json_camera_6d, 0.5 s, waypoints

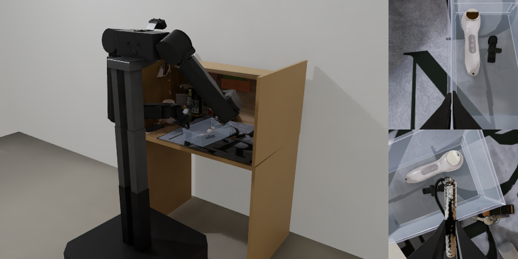R 150 -51 2107, -14 77 62, 91 -15 38, 13. L -36 -13 2140, 43 59 69, 72 24 -65, 1. Base. Camera 795, 0 -94 -34
{"right": {"position": [0.150, -0.051, 2.107], "rotation": [-0.389, -0.619, 0.683, 0.911, -0.149, 0.384], "gripper": 0.013}, "left": {"position": [-0.036, -0.013, 2.140], "rotation": [0.552, -0.773, 0.313, 0.715, 0.245, -0.655], "gripper": 0.001}, "base": [0.000, 0.000, 0.000]}

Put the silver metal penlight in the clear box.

{"right": {"position": [0.092, -0.009, 2.171], "rotation": [-0.503, -0.510, 0.698, 0.854, -0.174, 0.490], "gripper": 0.000}, "left": {"position": [-0.036, -0.013, 2.139], "rotation": [0.552, -0.773, 0.313, 0.715, 0.245, -0.655], "gripper": 0.000}, "base": [0.000, 0.000, 0.000]}
